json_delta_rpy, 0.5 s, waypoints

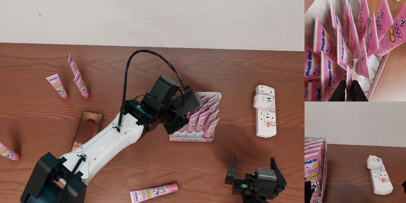R 242 -267 196, 99 -12 -6, -11 -98 15, 96. L 393 -88 150, 31 -58 -75, -89 -45 -1, 6. Camera 75 -4 878, 44 2 -90, 4 -100 0

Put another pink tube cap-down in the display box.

{"right": {"position": {"x": 0.0, "y": 0.2, "z": 0.0}, "rotation": {"roll": 0.0, "pitch": -0.1, "yaw": 0.1}}, "left": {"position": {"x": -1.9, "y": 4.1, "z": 7.1}, "rotation": {"roll": -0.1, "pitch": -0.2, "yaw": 0.0}, "grip": 0.21}}
